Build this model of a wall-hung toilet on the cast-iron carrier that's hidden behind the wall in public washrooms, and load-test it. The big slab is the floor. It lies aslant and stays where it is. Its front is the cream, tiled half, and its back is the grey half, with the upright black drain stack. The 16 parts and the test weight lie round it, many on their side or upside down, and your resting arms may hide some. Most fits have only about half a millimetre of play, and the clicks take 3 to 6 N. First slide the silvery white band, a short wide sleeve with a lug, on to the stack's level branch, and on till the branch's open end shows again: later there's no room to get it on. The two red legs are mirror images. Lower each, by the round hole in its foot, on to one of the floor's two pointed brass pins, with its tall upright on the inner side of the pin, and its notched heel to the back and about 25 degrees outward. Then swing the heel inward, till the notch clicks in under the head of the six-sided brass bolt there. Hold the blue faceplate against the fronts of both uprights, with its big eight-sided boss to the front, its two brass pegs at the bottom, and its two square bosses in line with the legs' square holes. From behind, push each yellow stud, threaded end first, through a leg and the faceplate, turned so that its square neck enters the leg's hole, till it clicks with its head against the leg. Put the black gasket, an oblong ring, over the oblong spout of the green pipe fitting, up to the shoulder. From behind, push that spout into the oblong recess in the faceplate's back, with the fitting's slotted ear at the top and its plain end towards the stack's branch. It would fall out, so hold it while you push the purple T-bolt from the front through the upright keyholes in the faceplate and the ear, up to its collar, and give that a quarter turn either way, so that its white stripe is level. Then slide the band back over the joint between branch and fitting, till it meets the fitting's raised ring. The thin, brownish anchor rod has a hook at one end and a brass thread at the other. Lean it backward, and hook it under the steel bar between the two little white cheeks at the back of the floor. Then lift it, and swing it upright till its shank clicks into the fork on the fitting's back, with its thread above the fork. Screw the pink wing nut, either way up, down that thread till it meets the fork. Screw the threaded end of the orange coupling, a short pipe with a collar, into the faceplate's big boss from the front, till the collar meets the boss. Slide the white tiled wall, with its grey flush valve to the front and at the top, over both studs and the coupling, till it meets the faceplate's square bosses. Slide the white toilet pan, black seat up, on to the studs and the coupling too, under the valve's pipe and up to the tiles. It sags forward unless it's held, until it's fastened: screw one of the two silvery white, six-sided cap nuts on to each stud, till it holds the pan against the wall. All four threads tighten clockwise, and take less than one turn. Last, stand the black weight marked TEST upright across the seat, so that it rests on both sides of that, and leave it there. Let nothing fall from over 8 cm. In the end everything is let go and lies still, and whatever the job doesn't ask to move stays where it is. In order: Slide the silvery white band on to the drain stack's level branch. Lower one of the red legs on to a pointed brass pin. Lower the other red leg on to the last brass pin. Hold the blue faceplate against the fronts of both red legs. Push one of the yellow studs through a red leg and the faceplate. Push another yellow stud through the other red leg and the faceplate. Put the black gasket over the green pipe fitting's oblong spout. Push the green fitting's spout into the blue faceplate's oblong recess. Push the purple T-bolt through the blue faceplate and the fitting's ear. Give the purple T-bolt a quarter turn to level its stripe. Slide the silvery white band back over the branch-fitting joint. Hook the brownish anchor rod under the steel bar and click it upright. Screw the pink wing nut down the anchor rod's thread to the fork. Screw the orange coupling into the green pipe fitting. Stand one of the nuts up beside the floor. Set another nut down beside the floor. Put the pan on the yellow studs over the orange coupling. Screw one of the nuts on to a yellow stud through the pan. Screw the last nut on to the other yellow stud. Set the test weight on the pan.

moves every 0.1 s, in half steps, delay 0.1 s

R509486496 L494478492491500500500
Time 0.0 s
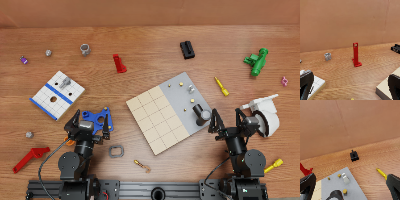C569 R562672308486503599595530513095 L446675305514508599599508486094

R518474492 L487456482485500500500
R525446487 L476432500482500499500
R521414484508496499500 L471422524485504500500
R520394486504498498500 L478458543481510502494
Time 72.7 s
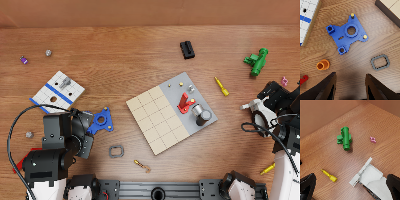C569 R603658317533559574583519448094 L440677285502592539596509473038

L500482509504500494500
L506480513505504496500
L508480512505504496500
L508480512505504496500
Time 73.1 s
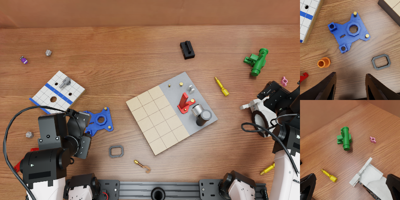C569 R603658317533559574583519448094 L438677284502592539597508475038

L508482512503504497500
L508482512503504497500
L507488510
L505494506
L503496503
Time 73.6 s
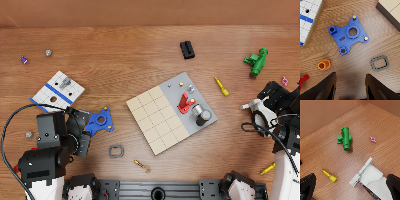C569 R603658317533559574583519448094 L439675285504592540596507474038

hold
hold
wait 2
L471502493496484495500
L441504487491470491500
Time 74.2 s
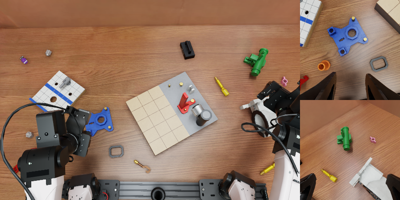C569 R603658317533559574583519448094 L439675285504592539597506475038

L423506484491460489500
L424506486492462488500
L426504487492464488500
L428504486492464488500
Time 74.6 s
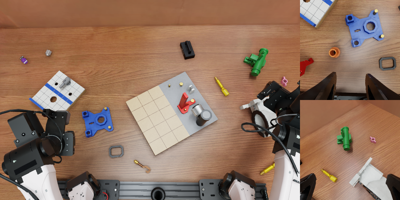C569 R603658317533559574583519448094 L426676282500594534600500500038

L428506486492462488505
L427508485492460488505
L426508483492458488500
L426508483492458488500
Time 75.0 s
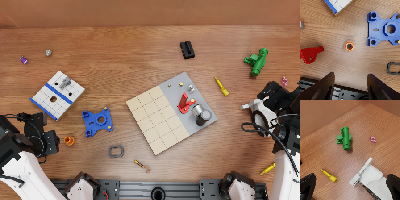C569 R603658317533559574583519448094 L413677279500596527597493524043

L429510484492456488500
L427508485493452490500
L427510485491450491500
L429512484491448489500
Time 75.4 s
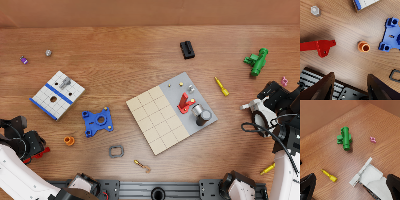C569 R603658317533559574583519448094 L402679276503597523588487546043

L430514481489446490500
L429516479487444491500
L431516479487444491500
L435516477485442491500
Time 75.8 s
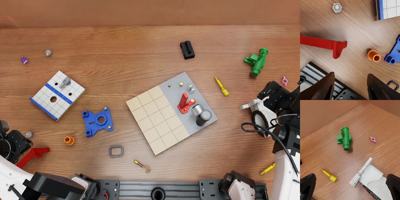C569 R603658317533559574583519448094 L392682274505598519573483567043

L439518477485442491500
L442518478485442491500
L444520479485442491500
L447522480485442491500
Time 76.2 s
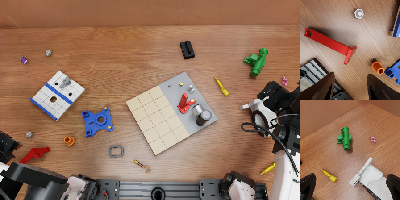C569 R603658317533559574583519448094 L384684273507599515551483584043

L451522478485440491500
L453524479485440491500
L458524480484440490500
L460526481484440490500
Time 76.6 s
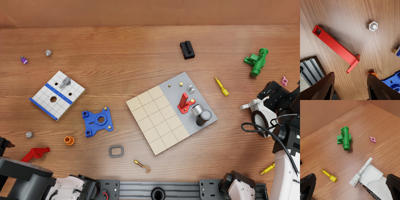C569 R603658317533559574583519448094 L377687272510599513526485595043

L468528482484440490500
L474528481484440490500
L484520483488456492500
L486520484488458492500
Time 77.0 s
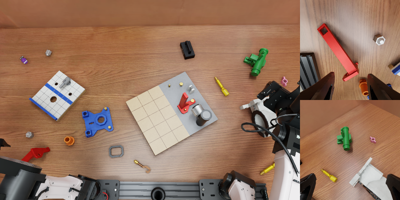C569 R603658317533559574583519448094 L374691272514598511500489599043

L487520486488460492500
L487522486488460492500
L490522487488462492500
L492522486489462494500
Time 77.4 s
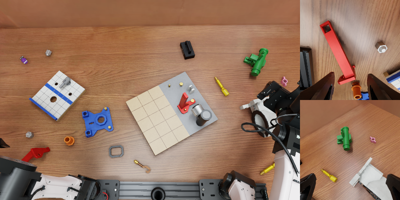C569 R603658317533559574583519448094 L373693272517598511483492598043

L492522488489462494500
L494520487490466493500
L496516486491476495500
L494512487493484499500
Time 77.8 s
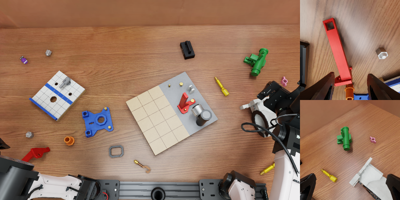C569 R603658317533559574583519448094 L373695272519598510469496595043

L495510489494490501500
L497508488494492501500
L497508488495494498500
L500508489495496498500
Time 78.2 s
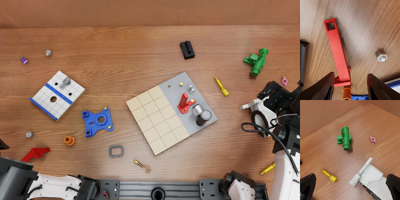C569 R603658317533559574583519448094 L372696272519598511465497594043

L498508490
L499504494
L500502496
hold
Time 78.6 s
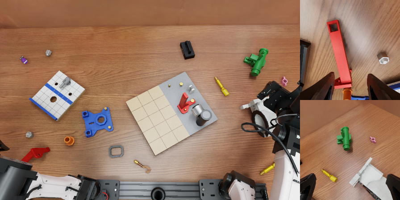C569 R603658317533559574583519448094 L372696271519598509463498593043

hold
hold
hold
L510524493500486500500
L519546485500472500500
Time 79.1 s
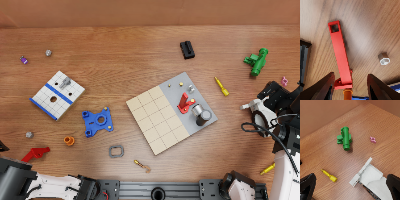C569 R603658317533559574583519448094 L372696271519598509463499593043

L536558477498462496500
L538546478499460498500
L529526487501466502500
L523516496501478502500
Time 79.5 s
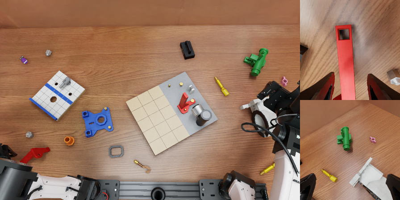C569 R603658317533559574583519448094 L375708267518598510448501585043

L518514505503488501500
L515514509503496501500
L517512508
L518510510
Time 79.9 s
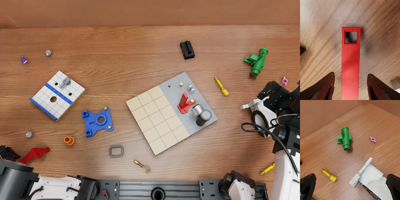C569 R603658317533559574583519448094 L376712267516598511442501581043

L517510508
L515512509
L515514509
L517514508
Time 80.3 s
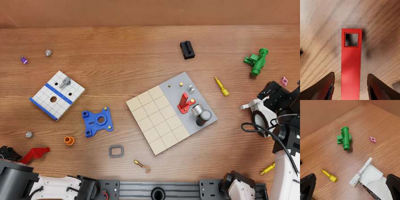C569 R603658317533559574583519448094 L376714267515598511441500581043

L517510508503500497492
L517508508503502497492
L517506508503502497495
L517506508
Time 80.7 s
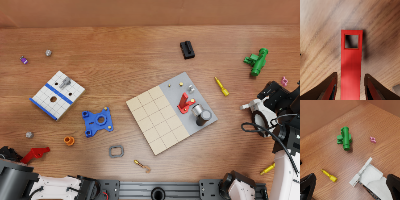C569 R603658317533559574583519448094 L376715267514598511441499581035

L517504508
L515504509
L512502508503502497485
L508500507502502499485
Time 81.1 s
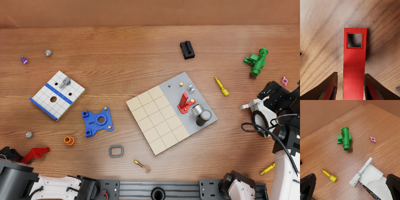C569 R603658317533559574583519448094 L377715267515598511441500581031

L505498506502500499493
L504498505
L504498505
L504498505
L503498503502500499478
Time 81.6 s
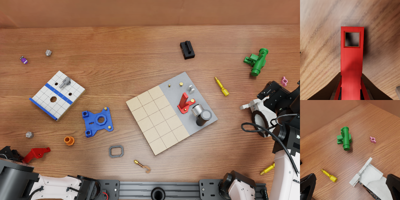C569 R603658317533559574583519448094 L378716267516598511441500581022

L502498504502500499478
L501498502503500501479
hold
hold
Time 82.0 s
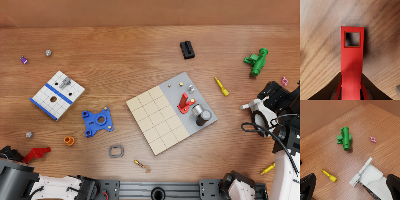C569 R603658317533559574583519448094 L378716267515598511442500581022

hold
hold
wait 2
L498480501501504502490
L500462500502510504490
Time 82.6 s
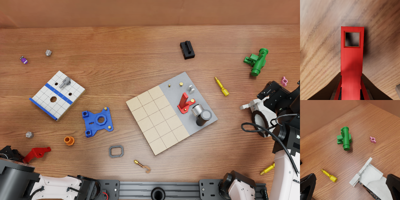C569 R603658317533559574583519448094 L378715268516598512441499581022

L497454497505522511490
L484450498509532520490
L487454501511542524490
L498458501510546522490
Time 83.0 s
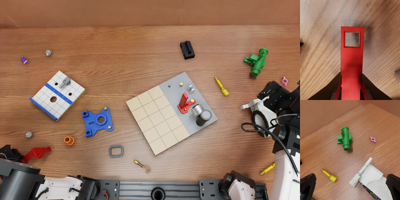C569 R603658317533559574583519448094 L379710268514598515449494586022

L509460500509548520490
L513462501511550519490
L519464503511550519490
L522464505511552519490
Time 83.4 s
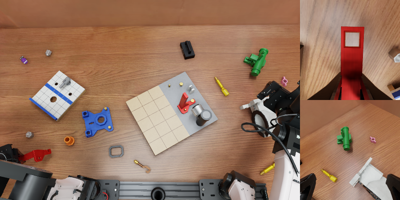C569 R603658317533559574583519448094 L381705269508598519470484594022

L527464506509552520490
L528464509510552522490
L533464509512552521490
L535464510512552521490
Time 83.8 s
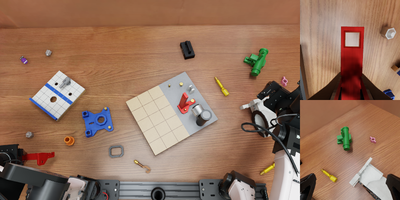C569 R603658317533559574583519448094 L386700270504597525495475597022

L541466512512554521490
L543466513512554521490
L546466514512554521490
L547466516513552523490
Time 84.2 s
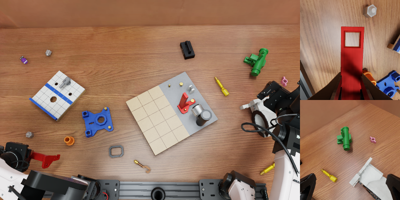C569 R603658317533559574583519448094 L393695271501595531522469593022

R491498495505486502500 L550466519514552522490
R482496490511472504500 L552468518514552522490
R458494480514458507500 L553468520514552522490
R431494474515448509500 L556468521514552522490
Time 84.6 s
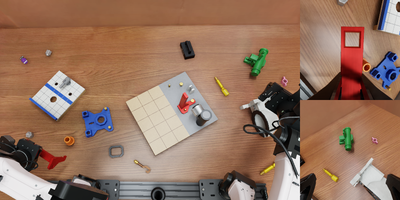C569 R603657316529557577585521452094 L401690274500592539548466581022

R408494471515446509491 L553470520514548520490
R401494470514448507491 L548474518513544518490
R411496472512456508495 L540478515509536516490
R414496471511462506491 L537480514508532514490
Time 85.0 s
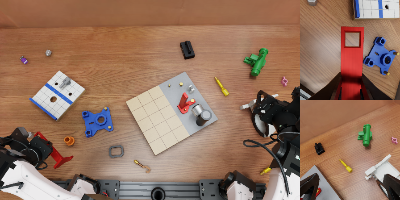C569 R591654311508551586593527475086 L410685277502589545569466564022

R412496470511464506491 L539480513510530513490
R408498467510464507500 L541480512510530513490
R428500478507470506500 L528486509507522510490
R430500477505472506492 L528486509507522510490
